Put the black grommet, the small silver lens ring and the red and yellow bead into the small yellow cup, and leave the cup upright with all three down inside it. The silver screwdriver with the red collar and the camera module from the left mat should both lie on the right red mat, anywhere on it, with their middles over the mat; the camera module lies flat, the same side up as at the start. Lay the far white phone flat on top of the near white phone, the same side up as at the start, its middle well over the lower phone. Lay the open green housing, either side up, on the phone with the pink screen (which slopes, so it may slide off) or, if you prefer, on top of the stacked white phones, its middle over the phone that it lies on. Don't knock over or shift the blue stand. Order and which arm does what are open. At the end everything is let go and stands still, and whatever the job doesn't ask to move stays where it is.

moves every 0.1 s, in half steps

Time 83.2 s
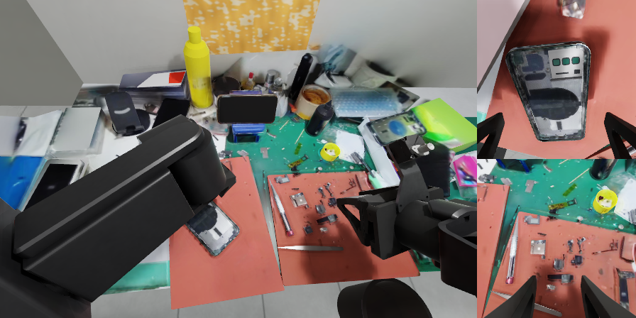C558 R552576285481579558595500530041e622531214 L488596285511599487576500565095e441534239

L502516496
L501514497
L499518496
L498520497e500502500
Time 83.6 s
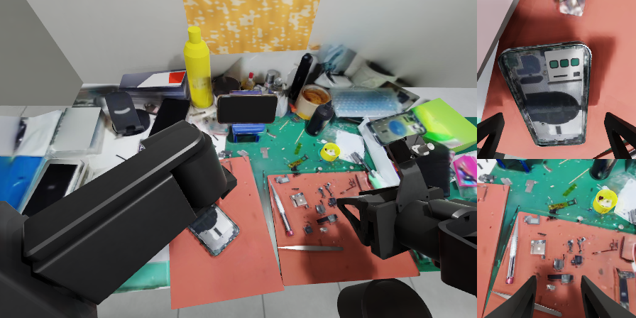C558 R552576285481579558595500530041e622531214 L489599284511598487577500564095e442535239

L498518497e500500500
L493512500
L493512500
L494512499
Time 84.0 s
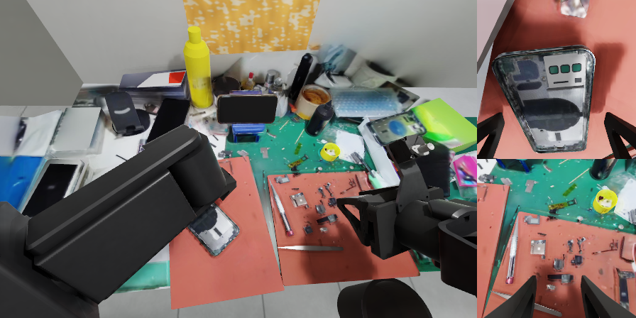C558 R552576285481579558595500530041e622531214 L489600284512598487576499565095e442536239

L496510498
L499510496
L498508497
L498506497
